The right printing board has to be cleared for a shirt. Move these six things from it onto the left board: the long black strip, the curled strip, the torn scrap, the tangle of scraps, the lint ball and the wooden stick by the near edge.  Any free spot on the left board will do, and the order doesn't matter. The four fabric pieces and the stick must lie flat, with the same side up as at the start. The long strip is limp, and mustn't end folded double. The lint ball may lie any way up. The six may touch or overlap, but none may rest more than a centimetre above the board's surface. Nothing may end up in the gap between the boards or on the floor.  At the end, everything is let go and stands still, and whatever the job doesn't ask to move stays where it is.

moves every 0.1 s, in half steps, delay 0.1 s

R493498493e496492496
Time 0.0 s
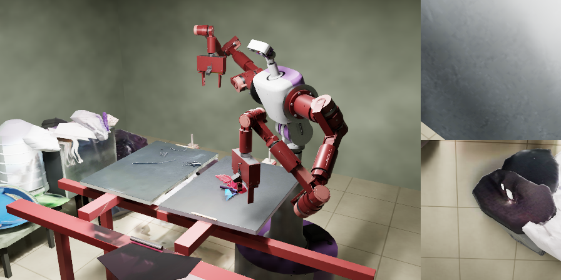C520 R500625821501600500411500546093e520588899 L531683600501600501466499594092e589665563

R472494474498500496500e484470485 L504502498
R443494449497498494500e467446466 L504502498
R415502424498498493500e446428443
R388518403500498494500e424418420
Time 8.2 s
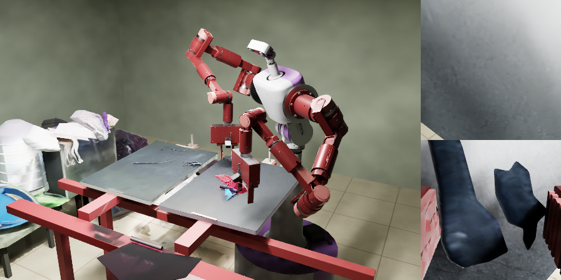C520 R529690707500600497400499493042e481569774 L531683600501600501466499594092e589665563

R630520535506486500490e555496431
R574512526504492498490e533498460
R527506509e512500484
R504502501
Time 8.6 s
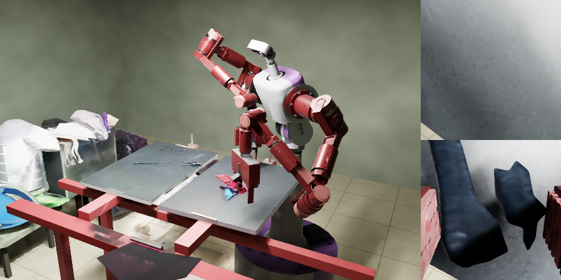C520 R547693712500600500401500486042e489568762 L531683600501600501466499594092e589665563

hold
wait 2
R500510500
R500520500
R500522500
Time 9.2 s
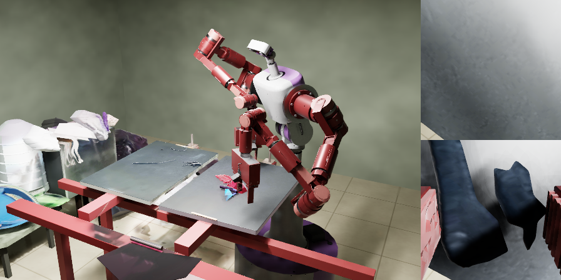C520 R547695712500600500401500486042e489570762 L531683600501600501466499594092e589665563

R500518500e483536492
R500516500e479542493
R503514500
R503508500500500500516
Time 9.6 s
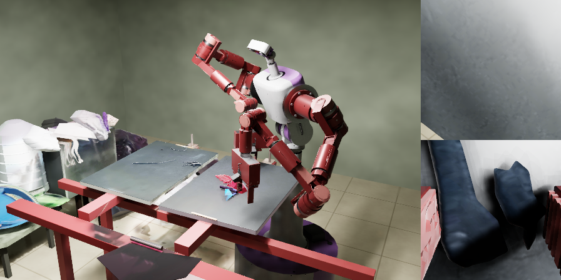C520 R547699712500600500401500486042e487575760 L531683600501600501466499594092e589665563

R500502500500500500516e497510497
R500500500500500500510e494510500
hold
hold
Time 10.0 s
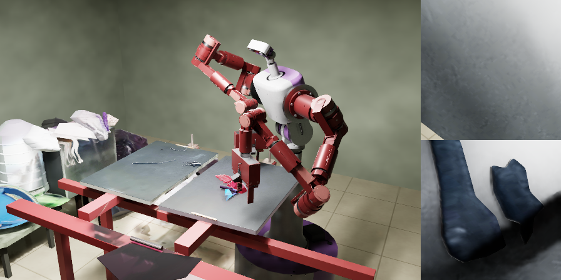C520 R547699712500600500401500486058e486576760 L531683600501600501466499594092e589665563

hold
R500490500
R500478500
R499474499500500500527
R499472499500500500527e485512510
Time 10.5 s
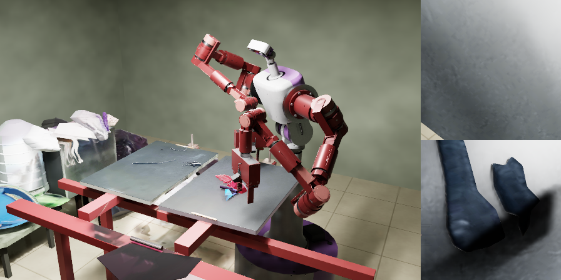C520 R547696712500600500401500486068e485575761 L531683600501600501466499594092e589665563

R500472500500500500507e482516510
R503486500
hold
hold
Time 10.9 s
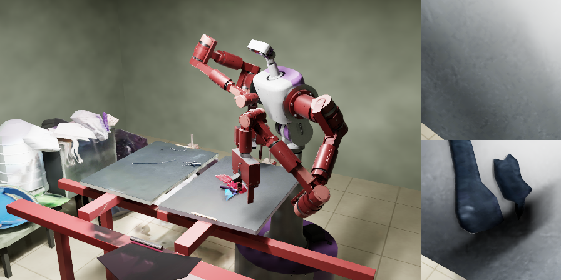C520 R547692711500600500401500486085e483576763 L531683600501600501466499594092e589665563

hold
R490500499500506500500e499498504
R466498490501524501500e492496514
R433498483501548501500e482496527
R403498480500566500500e473496543
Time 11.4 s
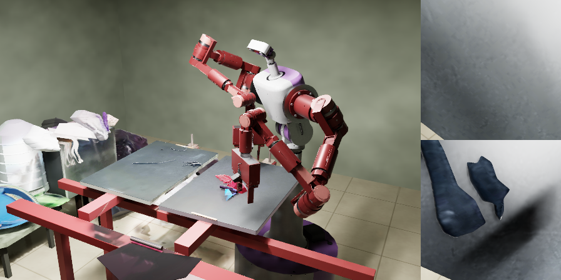C520 R542692710500600500400500500085e482576765 L531683600501600501466499594092e589665563

R378496481500580500500e468494555
R361496487501592501500e468496560
R349496497500598503500e468496566
R346496508499596501500e471496569
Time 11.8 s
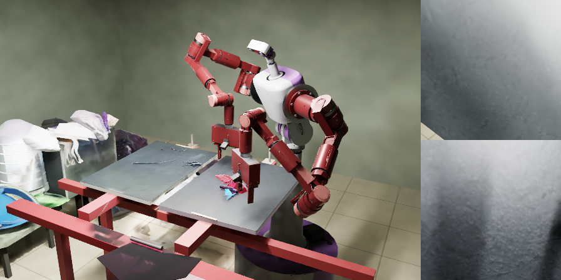C520 R515691707499600501421499561085e476575777 L531683600501600501466499594092e589665563

R349494517499592499500e474496569
R363496525499584499500e478498561
R385496529500572500500e484500551
R413496525500554500500e488500539
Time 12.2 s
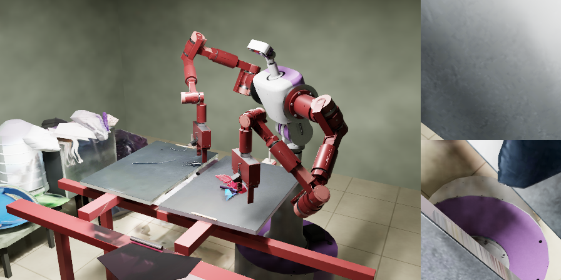C520 R484690711500600501476499597085e470574790 L531683600501600501466499594092e589665563

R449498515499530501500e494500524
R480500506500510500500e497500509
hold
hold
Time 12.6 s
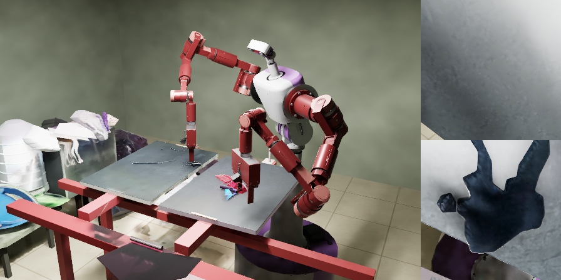C520 R475690714500600501496499600085e469574795 L531683600501600501466499594092e589665563

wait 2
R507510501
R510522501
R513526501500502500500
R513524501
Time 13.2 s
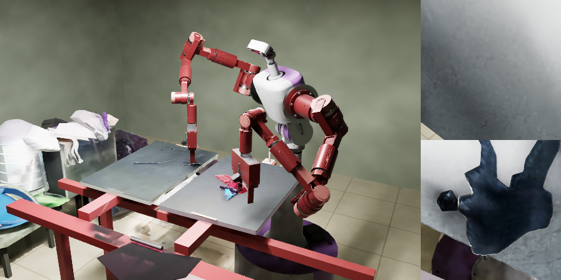C520 R476693714500600500497500600085e469575794 L531683600501600501466499594092e589665563

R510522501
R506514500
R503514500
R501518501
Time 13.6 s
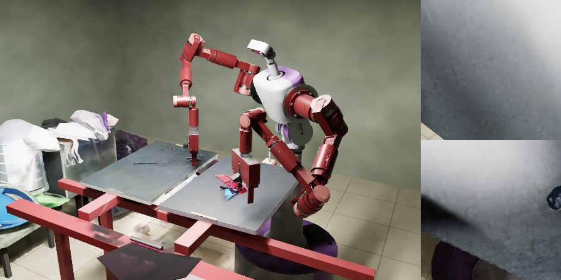C520 R478697714500600500497500600085e468577793 L531683600501600501466499594092e589665563

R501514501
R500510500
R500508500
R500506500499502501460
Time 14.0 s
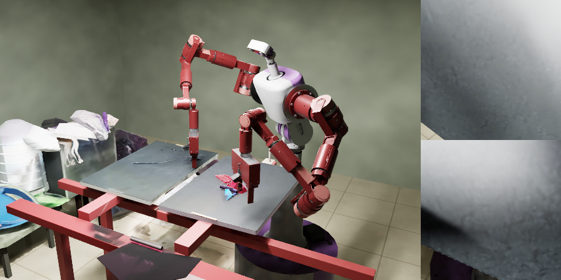C520 R478699714500600501497499600085e468578792 L531683600501600501466499594092e589665563

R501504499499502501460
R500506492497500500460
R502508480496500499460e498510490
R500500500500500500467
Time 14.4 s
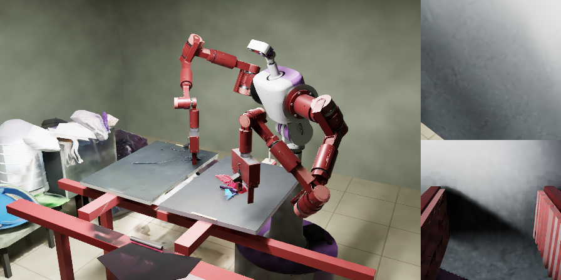C520 R478699717500600502498498600025e468577793 L531683600501600501466499594092e589665563

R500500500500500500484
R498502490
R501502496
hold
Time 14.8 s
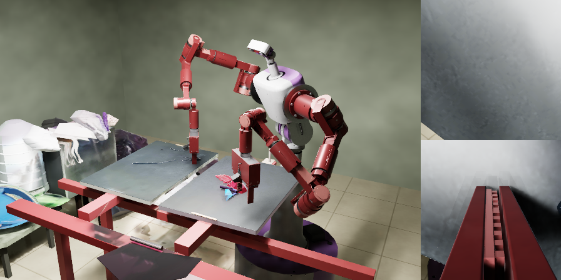C520 R478699716500600501498499600000e468577793 L531683600501600501466499594092e589665563

hold
R500488500500498500500
R500476500497494500500
R499482499
R496486507500500500540
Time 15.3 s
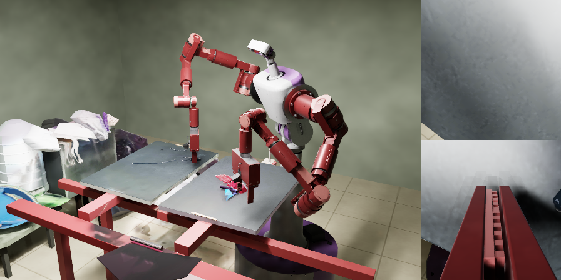C520 R478697716500600500495500600000e468576794 L531683600501600501466499594092e589665563

R495482514500500500540
R492478517500500500540
R492478517500500500540
R492478514500500500530
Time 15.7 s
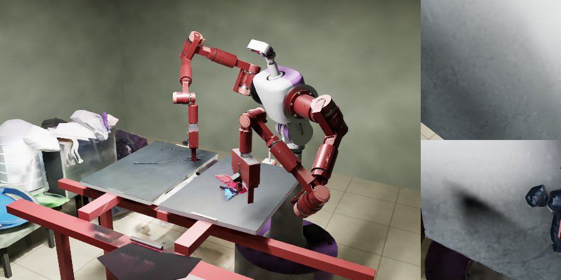C520 R477692719500600500495500600075e469574798 L531683600501600501466499594092e589665563

R495486509500500500509
R493490513
R492490520
R492490520
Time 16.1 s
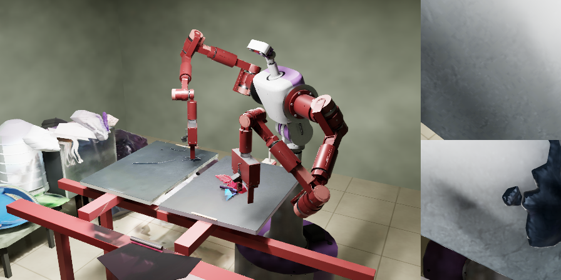C520 R476689721500600500495500600084e469572801 L531683600501600501466499594092e589665563

R492492517
R492492517
R493494516
R495496509
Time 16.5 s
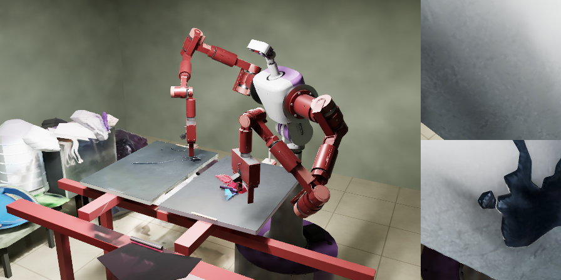C520 R474688725500600500495500600084e469571806 L531683600501600501466499594092e589665563

R495498509
R495500511
R495500511
R496500510
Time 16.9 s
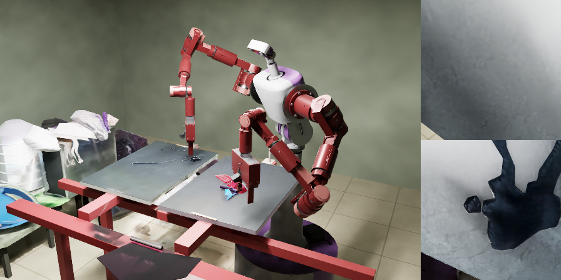C520 R473687727500600500495500600084e469571808 L531683600501600501466499594092e589665563

R497500509
R497500509
R496500507
R496500507
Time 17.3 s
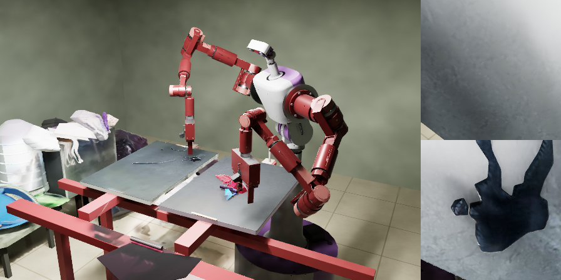C520 R472687729500600500495500600084e469570810 L531683600501600501466499594092e589665563

R497500506
R500502503
R500504500
R499506501
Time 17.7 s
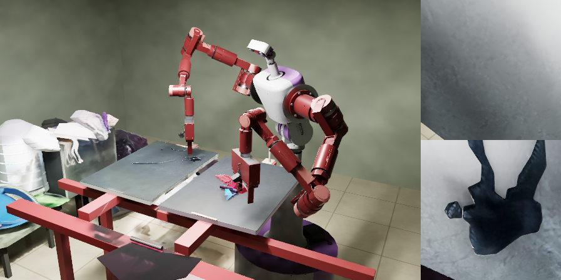C520 R472688730500600500495500600084e469570811 L531683600501600501466499594092e589665563

R499506501
R500504500
R500504500
R499504501
